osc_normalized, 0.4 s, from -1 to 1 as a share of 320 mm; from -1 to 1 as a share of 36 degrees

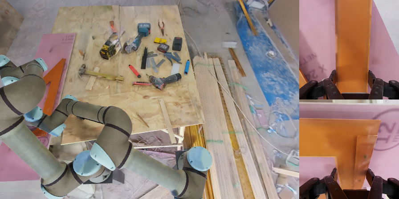R 217 702 53, -1 59 -81, -100 -1 0, 64. L 506 748 49, 1 0 -100, 45 89 1, 67. Camera -139 -20 1036, 49 -2 -87, -4 -100 0

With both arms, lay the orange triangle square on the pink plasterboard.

[-0.005, 0.016, -0.012, 0.000, 0.000, 0.000, 0.44, -0.004, 0.018, -0.013, 0.002, 0.014, -0.001, 0.41]
